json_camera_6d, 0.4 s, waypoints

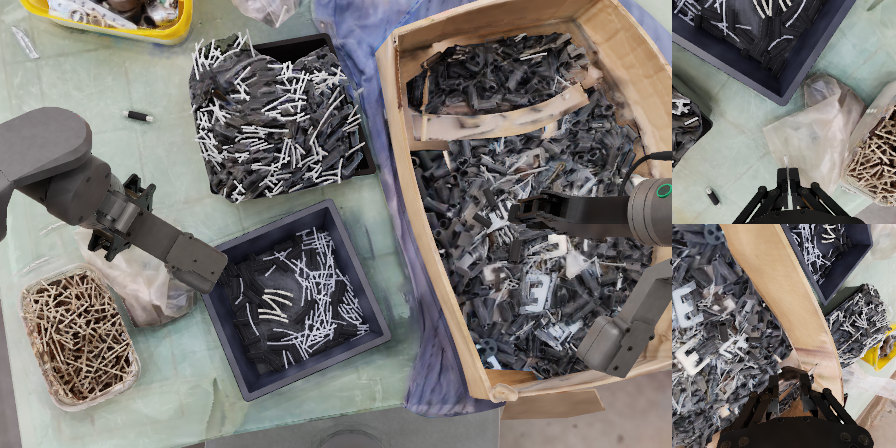R 186 -6 891, -56 0 83, -80 -26 -54, 19. L -212 5 982, 7 19 98, -51 85 -13, 2. Camera 1059, 0 -15 -99
{"right": {"position": [0.186, -0.006, 0.891], "rotation": [-0.216, 0.965, -0.146, -0.799, -0.261, -0.542], "gripper": 0.019}, "left": {"position": [-0.212, 0.005, 0.982], "rotation": [0.859, 0.488, -0.155, -0.508, 0.851, -0.133], "gripper": 0.002}}

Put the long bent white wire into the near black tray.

{"right": {"position": [0.186, -0.006, 0.891], "rotation": [-0.216, 0.966, -0.145, -0.799, -0.260, -0.542], "gripper": 0.020}, "left": {"position": [-0.084, 0.060, 0.982], "rotation": [0.969, 0.147, -0.198, -0.177, 0.974, -0.143], "gripper": 0.000}}
